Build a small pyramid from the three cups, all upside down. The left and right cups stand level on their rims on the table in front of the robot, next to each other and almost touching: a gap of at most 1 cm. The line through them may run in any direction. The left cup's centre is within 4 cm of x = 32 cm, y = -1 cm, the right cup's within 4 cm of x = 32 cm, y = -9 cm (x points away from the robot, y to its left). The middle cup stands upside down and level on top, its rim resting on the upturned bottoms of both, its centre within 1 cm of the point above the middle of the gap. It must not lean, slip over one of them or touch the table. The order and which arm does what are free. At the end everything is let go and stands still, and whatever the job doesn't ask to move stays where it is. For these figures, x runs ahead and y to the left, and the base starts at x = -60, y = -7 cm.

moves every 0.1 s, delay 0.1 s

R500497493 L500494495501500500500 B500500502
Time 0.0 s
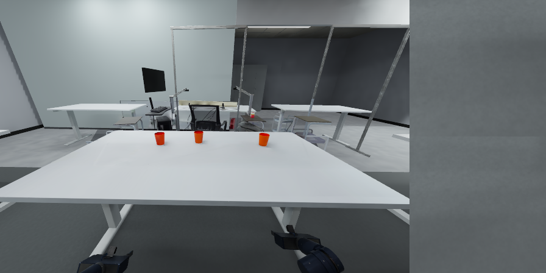C521 R597684377501567574600502497091e603643250 L392696361501567575600501498092e386646233 E500521

R503495487502500500500 L503483494503500499500
R503489473504500500500e521502469 L502469483505499499500
R504483461505500500500e527501457 L502457474507499499500
R505482455505499498500 L503454470508499499500
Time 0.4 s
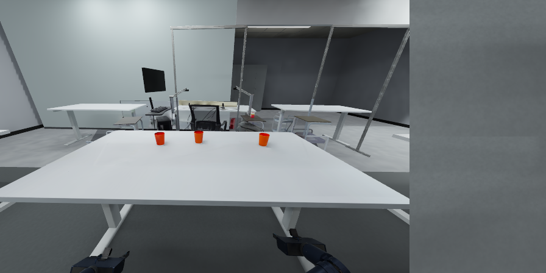C521 R596679369500564577600502498092e607643241 L392687355500563578600501499092e386645226 E500521

R504481454506500499500 L502453469508499499500
R503481454506500500500e517492448 L502460473507499499500
R502481453505499500500e519487447 L501465477508499499500
R503484460505499498500 L501475486506499499500
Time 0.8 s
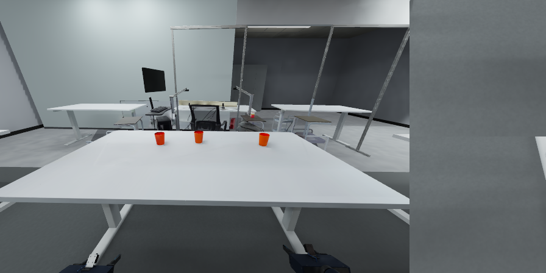C521 R597669349500556583600501499092e612641220 L392670342500555584600501500092e389643210 E500521

R503487467505500499500 L501485492504499499500
R502492478504500500500e504489470 L501490498
R502496487e506492482 L501495501e495500500
R502499494 L501496502e495501502
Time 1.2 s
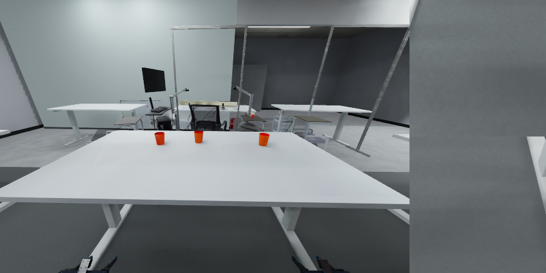C521 R597663337500551586600500500092e613637204 L392665338499551586600501500092e391641204 E500521

R502501498 L501496502
R502502500 L501496503
R502502500 L501496503
R502501501 L501497501
R502501501
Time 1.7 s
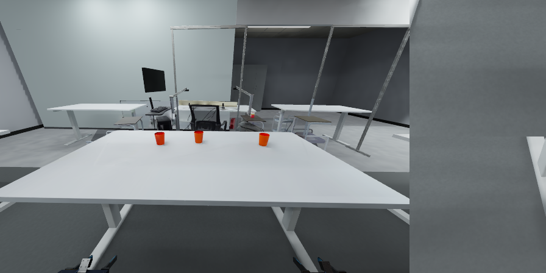C521 R597663336500551586600500500092e614636202 L393665339499551586600501501092e390641204 E500521

hold
hold
R500494500e501492499 L500493501e498494501
R500486500e501485499 L500486500e498487501
R500482500e501482499 L500482500e499482501
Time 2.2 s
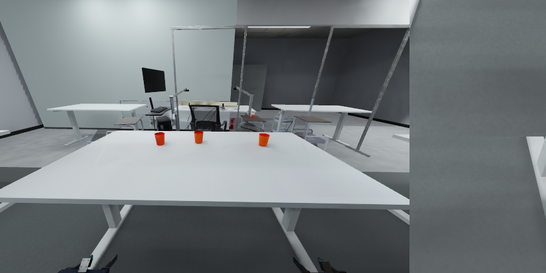C521 R597663336500551586600500500092e614635202 L393664339499551586600501501092e390640204 E500521

R500482500e500482499 L500482500e500482501
R500482500e500481498 L500482500e500482501
R500482500e500481499 L500482500e500482501
R500482500e501482499 L500482500e500483501
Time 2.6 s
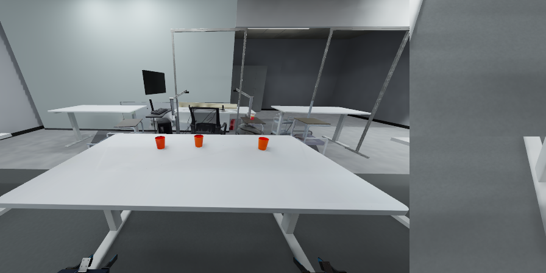C520 R604665336500551586600500501092e621637203 L399666338499551586600501501092e397642203 E500521

R500482500e501482499 L500482500e500483501
R501482500e500481499 L500482500e500482501
R501482500e500481498 L500482500e500482501
R500482500e500482499 L500481500e500482501
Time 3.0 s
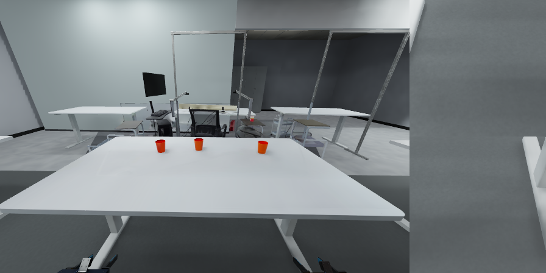C521 R603665337499551586600500501092e621638203 L399667338498551586600501501092e397643203 E500521

R500482500e500482499 L500482500e500483501
R500482500e501482499 L500482500e500482500
R500483500e501481499 L500482500e500482500
R500482500e500482499 L500482499e500482500
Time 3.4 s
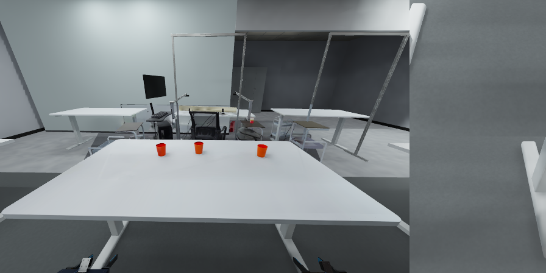C520 R602663338500551586600500500092e619636204 L398665341499550586600501501092e395641206 E500521

R500482500e500482499 L500482500e500482500
R500482500e500482499 L500482500e500482501
R500482500e500482499 L500481500e500482501
R500482500e501482499 L500482500e500482501
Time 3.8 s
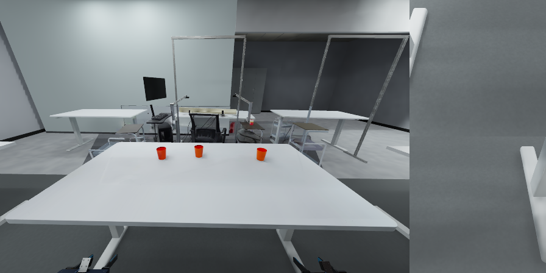C520 R602665337499551586600500501092e619638203 L398667339499551586600501501092e395643204 E500521

R500482500e501482499 L500482500e500482501
R500482500e500482499 L500482500e500482500
R500482501e500482499 L500482500e500482500
R500482500e500482499 L500482500e500482500
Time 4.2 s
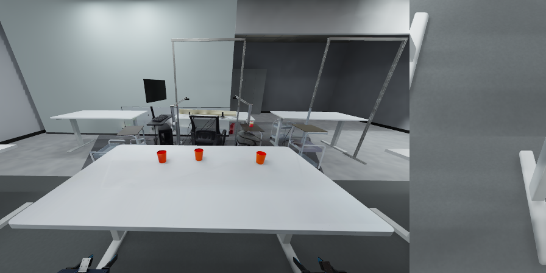C520 R599662335500551586600500500092e617634201 L395663337499550586600501501092e392639202 E500521

R500482500e501482499 L500482499e500483500
R501482500e501482499 L500481500e500483500
R501482500e500481499 L500482500e500482501
R500482500e500481499 L500482500e500482500
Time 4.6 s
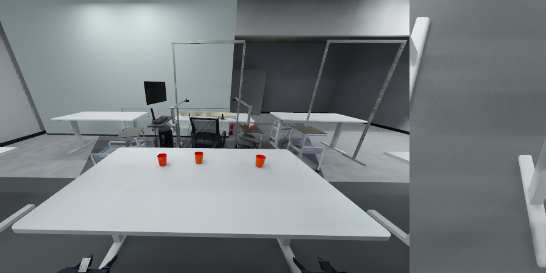C520 R603658341500551586600500500092e619630207 L398659344499550586600501500092e395635209 E500521

R500482500e500482499 L500482500e500482501
R500482500e500482499 L500482500e500483501
R500482500e501482499 L500482500e500482501
R500482500e501481499 L500482500e500482501
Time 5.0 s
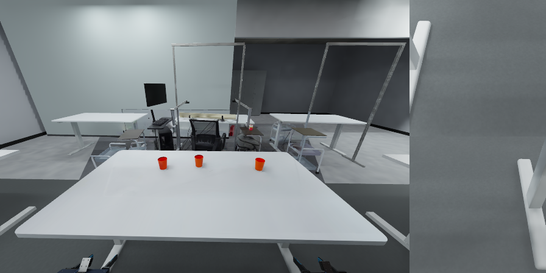C520 R603660339499551586600500501092e621632205 L399661339499550586600501501092e397637204 E500521

R500483500e500481499 L500481500e500482500
R500483500e500482499 L500481500e501482501
R500482500e500482499 L500482500e500483500
R500482500e500482499 L500482500e500482500
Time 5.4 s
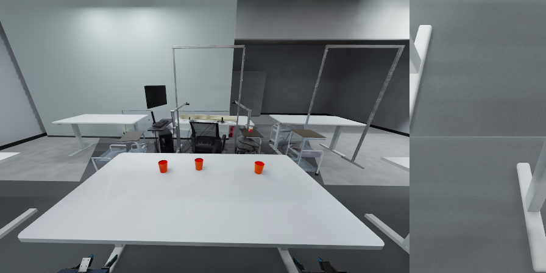C521 R604663337500551586600500500092e621636203 L400664339499550586600501501092e397641204 E500521

R500482500e501482499 L500482500e500482500
R500482500e501482499 L500482499e500482500
R500482500e500482499 L500482499e500482500
R500482500e500482499 L500482500e500482501
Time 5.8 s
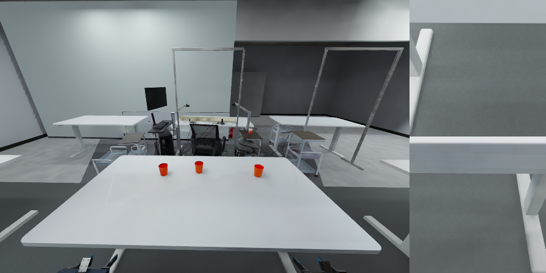C521 R603663338500551586600500500092e620636204 L399665340499550586600501501092e396641205 E500521

R500482500e501481499 L500482500e500482501
R500482500e501482499 L500482500e500482501
R500482501e500482499 L500482500e500482501
R500482500e500482499 L500482500e500482501
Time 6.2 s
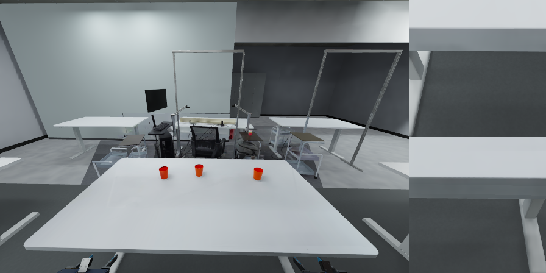C521 R603664337500551586600500500092e620637202 L399665340499550586600501500092e395642205 E500521

R501481500e500481499 L500481500e500482501
R501482500e500482499 L500482500e500482501
R500483500e501483499 L500483500e501484501
R500490500e501490499 L500490500e501490501
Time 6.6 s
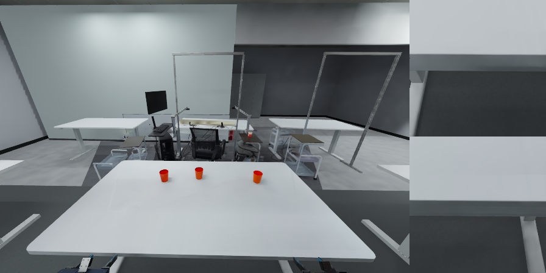C521 R600667338500551586600500500092e617640204 L396668340499550586600501501092e393645205 E500521

R500497500e500496499 L500496500e500496501
Re500499499 Le500499501
Re500499499 Le500499500
Re500499499 Le500499500
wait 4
E500656
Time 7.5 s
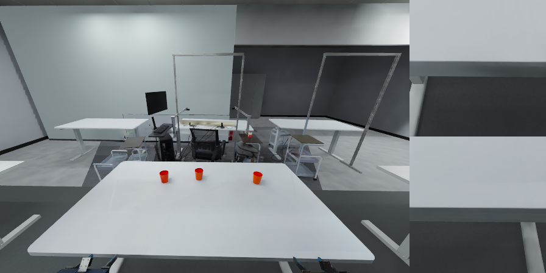C520 R603662337500551586600500500092e620635203 L398663339499550586600501501092e395640204 E500525

E500656
E500612
E500541
E500507
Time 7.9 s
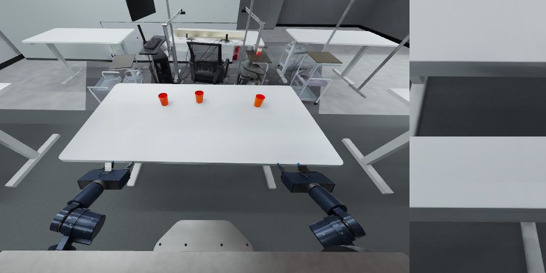C550 R604654335500551586600500500092e621627201 L399655337499550586600501501092e396632202 E500551

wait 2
B505499500
B510498500
B514498500
B518497500
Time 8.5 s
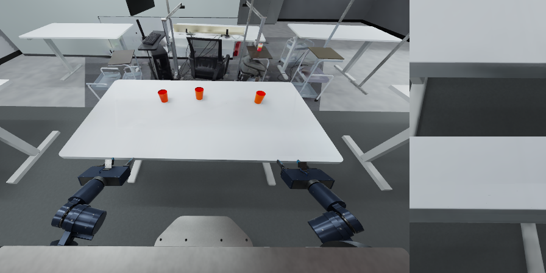C552 R606654334500551586600500500092e623627200 L402655337499550586600501501092e399632202 E500552

B520496500
B520496500
B521495500
B521495500
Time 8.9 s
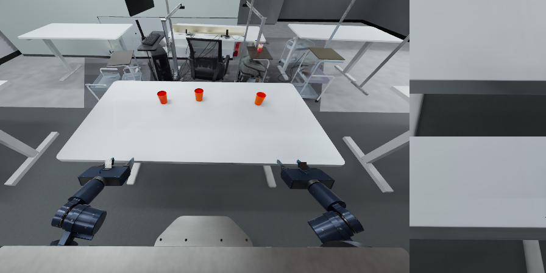C552 R600652336500551586600500500092e616625202 L395654339499550586600501500092e392630204 E500552

B521495500
B521496500
B520496500
B520496500
